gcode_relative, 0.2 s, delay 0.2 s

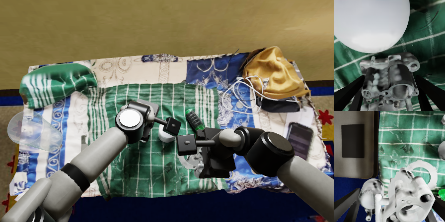R 393 -139 175, -17 36 -92, 98 3 -18, 73. L 532 7 51, -1 0 -100, -93 36 0, 63. Camera 270 -8 881, 35 -7 -93, -6 -100 5

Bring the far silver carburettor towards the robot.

T1 G91 G1 X0.0 Y0.0 Z0.0 A0.8 B0.4 C-0.9 S55.6
T2 G91 G1 X-4.9 Y2.0 Z10.4 A-0.1 B-0.2 C0.0 S46.4
